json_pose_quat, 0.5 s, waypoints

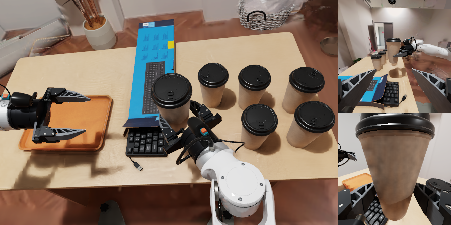R 452 -133 198, 81 57 -13, 58 -82 0, 69. L 418 82 236, 10 -98 -16, -99 -10 0, 83. Camera 138 -210 703, 51 15 -84, 7 -99 -13
{"right": {"position": [0.452, -0.133, 0.198], "rotation": [0.199, -0.718, -0.228, -0.627], "gripper": 0.069}, "left": {"position": [0.418, 0.082, 0.236], "rotation": [0.435, 0.567, -0.509, 0.480], "gripper": 0.083}}

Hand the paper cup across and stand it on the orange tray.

{"right": {"position": [0.434, -0.048, 0.198], "rotation": [0.377, -0.618, -0.432, -0.539], "gripper": 0.062}, "left": {"position": [0.421, 0.060, 0.236], "rotation": [0.461, 0.538, -0.533, 0.464]}}
